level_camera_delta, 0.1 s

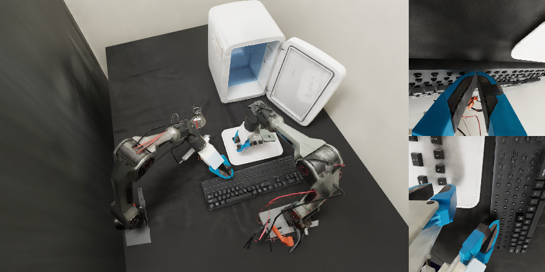R 143 911 449, -1 100 3, 27 3 -96, 28. L 94 924 310, 56 73 -38, 73 -22 65, 0. Camera 955, -1 88 48, 100 2 0

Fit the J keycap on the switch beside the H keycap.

R498499504502500502501 L496521499500500505500
